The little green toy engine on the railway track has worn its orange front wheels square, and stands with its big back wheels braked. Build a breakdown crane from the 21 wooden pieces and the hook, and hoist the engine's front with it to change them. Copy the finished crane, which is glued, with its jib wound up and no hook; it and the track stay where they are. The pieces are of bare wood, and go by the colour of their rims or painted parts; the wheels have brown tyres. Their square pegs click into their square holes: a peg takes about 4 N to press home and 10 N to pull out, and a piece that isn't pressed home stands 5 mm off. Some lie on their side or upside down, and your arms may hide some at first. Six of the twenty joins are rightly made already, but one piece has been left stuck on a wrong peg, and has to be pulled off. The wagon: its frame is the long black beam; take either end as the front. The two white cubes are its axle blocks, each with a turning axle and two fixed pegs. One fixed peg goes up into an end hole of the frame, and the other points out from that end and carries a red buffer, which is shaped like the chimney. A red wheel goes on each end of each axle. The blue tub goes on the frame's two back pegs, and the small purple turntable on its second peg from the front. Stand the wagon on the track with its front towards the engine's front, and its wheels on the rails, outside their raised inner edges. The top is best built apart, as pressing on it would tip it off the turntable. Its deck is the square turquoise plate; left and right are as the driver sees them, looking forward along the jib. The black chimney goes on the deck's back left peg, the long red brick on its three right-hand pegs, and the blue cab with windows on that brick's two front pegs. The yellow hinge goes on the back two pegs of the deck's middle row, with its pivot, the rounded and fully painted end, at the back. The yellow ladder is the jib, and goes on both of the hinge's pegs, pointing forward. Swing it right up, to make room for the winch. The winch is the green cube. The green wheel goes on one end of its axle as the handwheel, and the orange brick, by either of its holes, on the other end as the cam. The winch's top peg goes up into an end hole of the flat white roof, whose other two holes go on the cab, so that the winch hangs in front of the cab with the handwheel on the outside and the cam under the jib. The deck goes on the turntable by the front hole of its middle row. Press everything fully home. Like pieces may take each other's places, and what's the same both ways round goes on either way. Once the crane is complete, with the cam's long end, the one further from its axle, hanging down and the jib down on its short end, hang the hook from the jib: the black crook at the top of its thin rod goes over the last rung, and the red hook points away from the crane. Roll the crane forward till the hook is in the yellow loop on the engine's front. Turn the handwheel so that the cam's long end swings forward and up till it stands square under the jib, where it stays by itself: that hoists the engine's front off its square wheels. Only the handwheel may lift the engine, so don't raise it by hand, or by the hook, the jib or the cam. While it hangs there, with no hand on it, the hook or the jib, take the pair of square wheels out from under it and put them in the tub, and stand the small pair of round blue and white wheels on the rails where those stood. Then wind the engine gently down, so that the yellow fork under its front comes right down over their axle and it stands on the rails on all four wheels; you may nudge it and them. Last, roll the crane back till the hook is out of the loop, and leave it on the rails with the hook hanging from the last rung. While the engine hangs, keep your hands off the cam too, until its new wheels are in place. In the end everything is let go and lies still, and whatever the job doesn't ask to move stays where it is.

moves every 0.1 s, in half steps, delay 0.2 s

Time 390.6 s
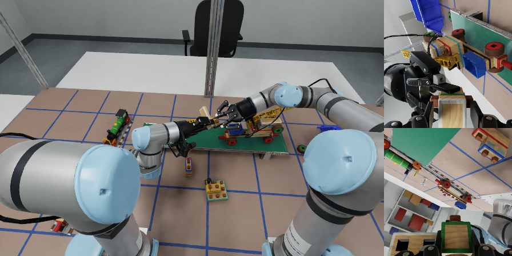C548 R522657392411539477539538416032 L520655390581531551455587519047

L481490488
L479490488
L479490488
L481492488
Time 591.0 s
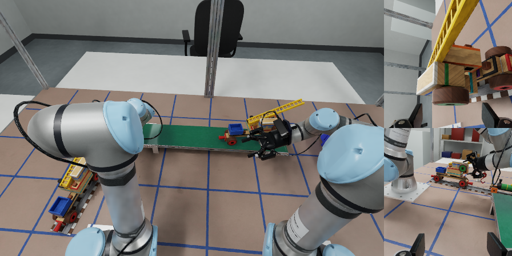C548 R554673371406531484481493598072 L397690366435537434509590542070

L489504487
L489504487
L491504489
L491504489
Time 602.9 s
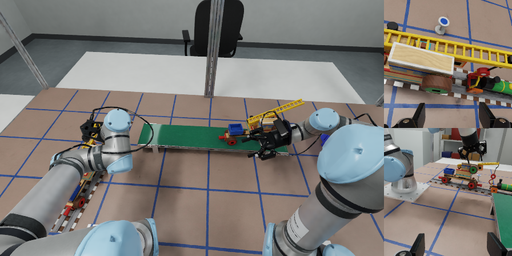C548 R554673371406531484481493598072 L406677379452582531506468595066

L537426507490494519500
L524450504495496512500
L514470503497498508500
L508486501
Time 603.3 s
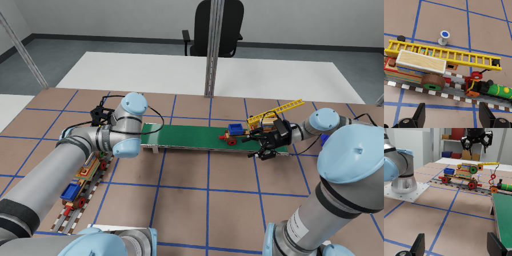C548 R554673371406531484481493598072 L412665380443579522504475597066

L504494500
hold
hold
L498504502498500500500
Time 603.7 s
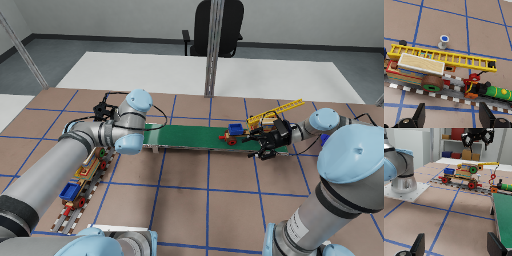C548 R554673371406531484481493598072 L413663381441578521504476597066

L496510504492500501500
L493522507480498500500
L489534509468498501500
L485548511454498500500
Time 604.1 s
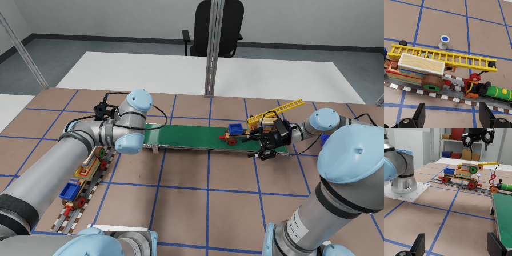C548 R554673371406531484481493598072 L413663381440578520504477597066

L481560510440496499500
L477568510428496501500
L472574507418496499500
L470576503409496498500
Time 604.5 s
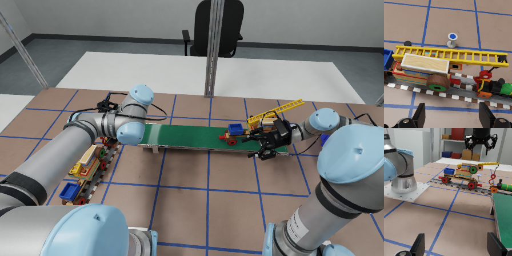C548 R554673371406531484481493598072 L412668382440580506503495600066

L468576499403496499500
L467574495399496497500
L467568493397496495500
L467560491397496495500
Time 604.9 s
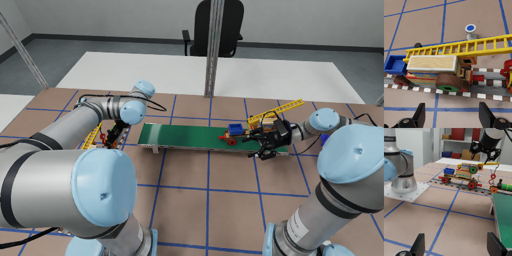C548 R554673371406531484481493598072 L409677383440577476501530595066

L467552491399496493500
L467544493401496493500
L470536497407496492500
L472530499413496492500
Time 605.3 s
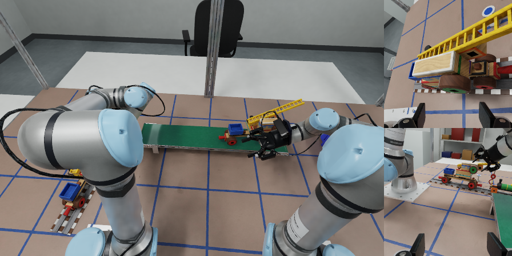C548 R554673371406531484481493598072 L405685382442561446501567574066

L474524500423496491500
L476518502433498492500
L480514504445498493500
L484510503459498496500
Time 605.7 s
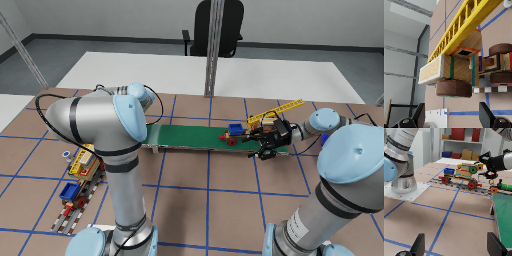C548 R554673371406531484481493598072 L402688382444538426502589545066

L490506503474498496500
L494504501486498497500
L496502500492498499500
hold
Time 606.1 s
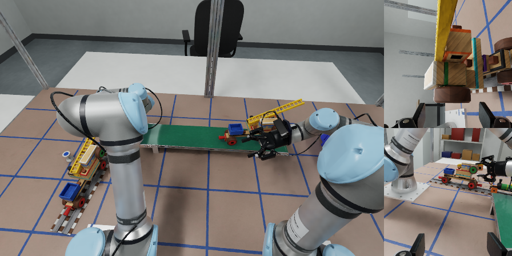C548 R554673371406531484481493598072 L400690382445525420504596527066

hold
hold
hold
hold
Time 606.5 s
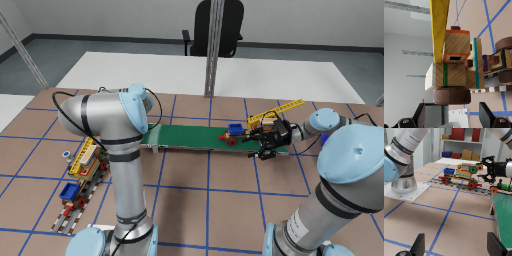C548 R554673371406531484481493598072 L400690382446523419504597525066

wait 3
L497502494
L495502490
L491504487
L491502485502502500500
L491502485
L491502487
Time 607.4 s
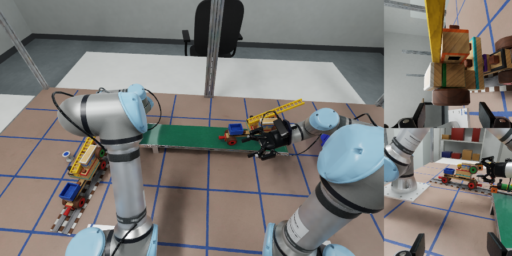C548 R554673371406531484481493598072 L399690381446523419504597525066

L491502487
L491502489
L491502489
L493500491
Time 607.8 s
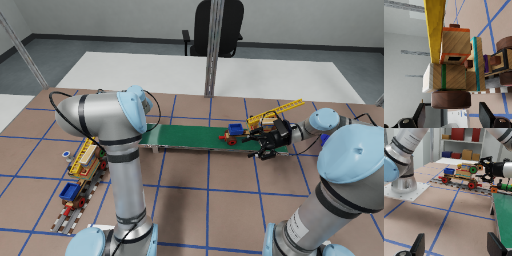C548 R554673371406531484481493598072 L398691380446524419504597526066

L493500491
L495500490
L495500492
L495500492
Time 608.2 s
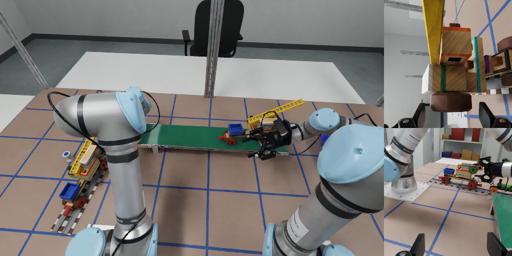C548 R554673371406531484481493598072 L397691379446524419504597526066

L495500492
L495500492
L495500492
L495500492
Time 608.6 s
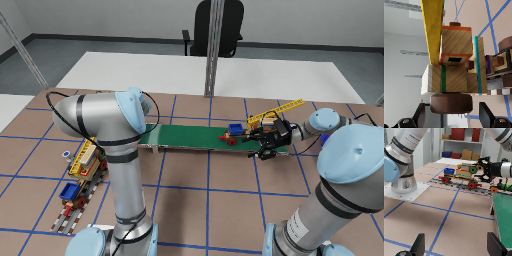C548 R554673371406531484481493598072 L397692378446524419504597526066

L495500492
L495500494
L495500494
L495500494
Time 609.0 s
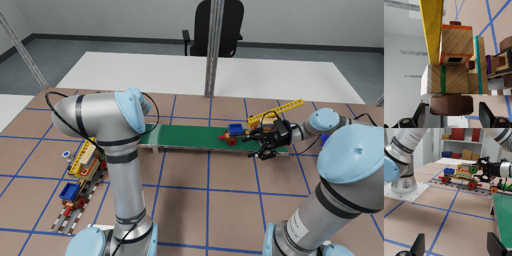C548 R554673371406531484481493598072 L396692377446524419504597526066

L496498496
L498498496500500500460
L498498498500500500460
L498498498500500500460
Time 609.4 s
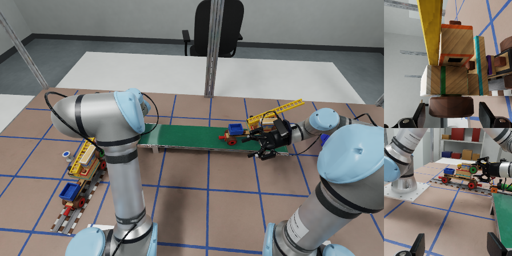C548 R554673371406531484481493598072 L396692376446524419504597526066

hold
L500498500500500500460
L500498500500500500460
L500498500500500500460
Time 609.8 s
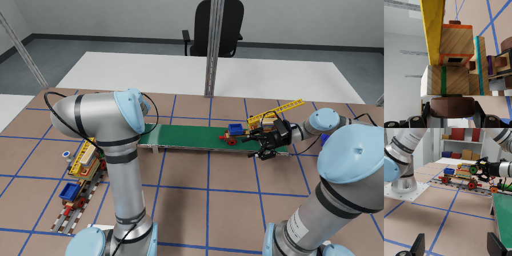C548 R554673371406531484481493598072 L395692376446524419505597526051

L500500500500500500460
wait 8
L500500500506500499490
L500500502514502497490
L500502502526502496490
L502502504534502493490
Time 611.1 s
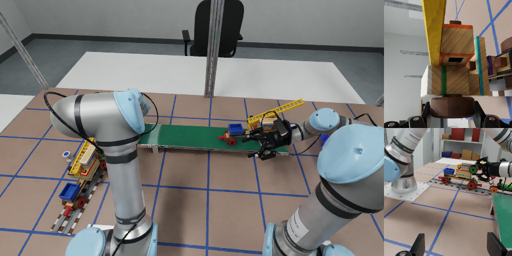C548 R554673371406531484481493598072 L395692376446524420505596526051

L502502504545504492490
L502502502551504489490
L502502502557504489490
L500504502559502489490
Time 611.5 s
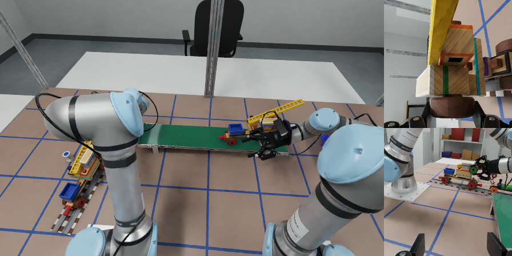C548 R554673371406531484481493598072 L396692376446536424507592538051

L501504506561502488490
L503504510561500488490
L503502514563500488490
L504502518563500488490
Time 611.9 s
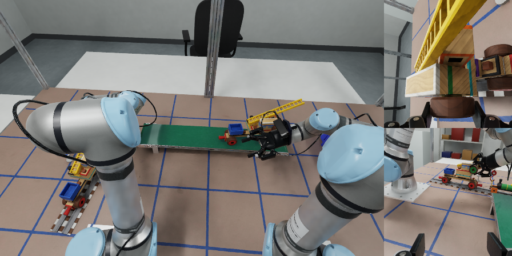C548 R554673371406531484481493598072 L396693377447555436512580559051

L504502520563500486490
L504502520563502486490
L504502520563502486490
L504502520563502488490
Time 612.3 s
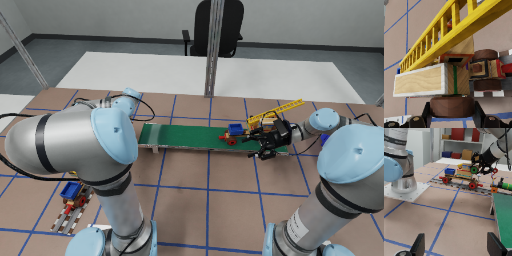C548 R554673371406531484481493598072 L396693378451573453515561578051

L504502520561500488490
L504500518561500488490
L504500518561500486490
L503500516563500486490
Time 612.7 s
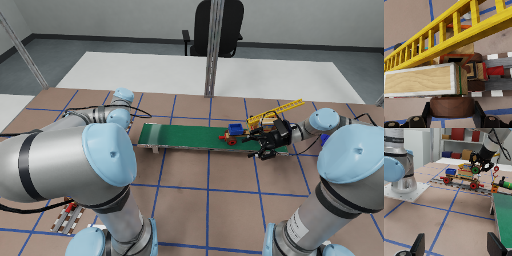C548 R554673371406531484481493598072 L396693381455585474518538591051

L503500514563500486490
L503500512563500488490
L503500510563500488490
L503500508561502488490
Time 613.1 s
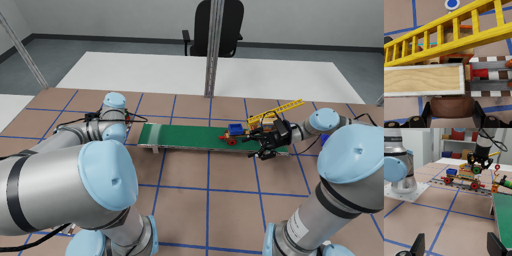C548 R554673371406531484481493598072 L397693383460591496520512597051

L503498506561502488490
L502498504561502488490
L500498504563500488490
L500496504563500488490
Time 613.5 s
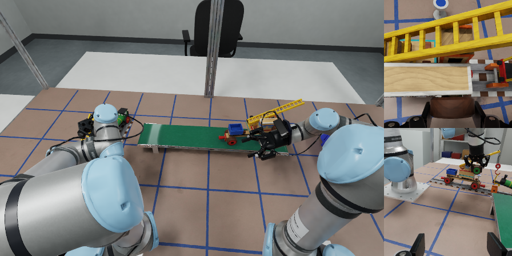C548 R554673371406531484481493598072 L397694384464591520520486597051

L500498504559500489490
L502498502553500489490
L502498502543500492490
L502498500534500493490
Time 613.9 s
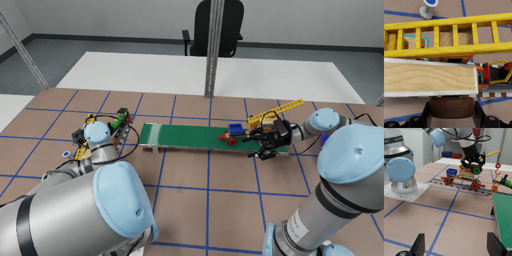C548 R554673371406531484481493598072 L397693384469585543518461590051

L502498500522500496515
L500500500514502497515
L500500500508502499515
L500500500504502500515
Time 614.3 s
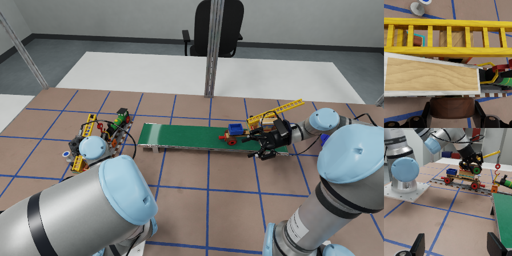C548 R554673371406531484481493598072 L397693384471578556517447583051

L500500500502500500515
hold
hold
hold
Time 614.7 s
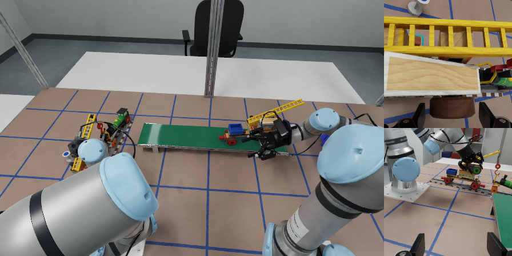C548 R554673371406531484481493598072 L397693384472576558517445581066

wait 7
L500496500
L502494498
L505486489
L509478483
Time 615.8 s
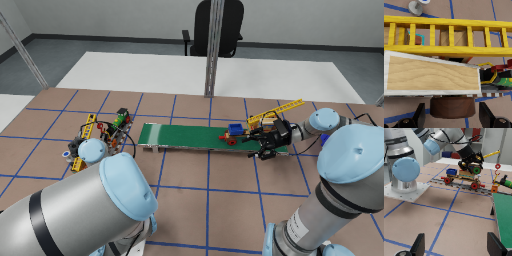C548 R554673371406531484481493598072 L397693384472577558517445582066

L509478483
L510474479
L512472477
L510476479
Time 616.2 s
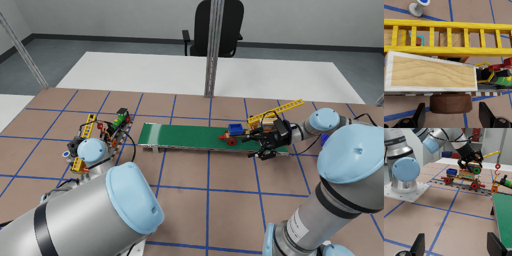C548 R554673371406531484481493598072 L398691383472576558517445581066

L509482483
L505490489
L503496494
L502500496
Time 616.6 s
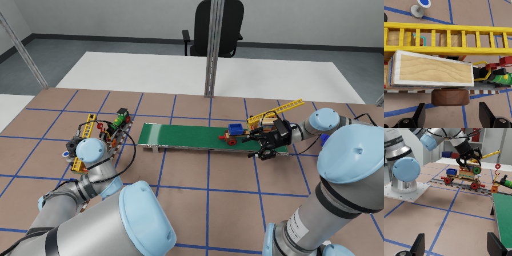C548 R554673371406531484481493598072 L399688381472576558517445582066

hold
hold
hold
hold
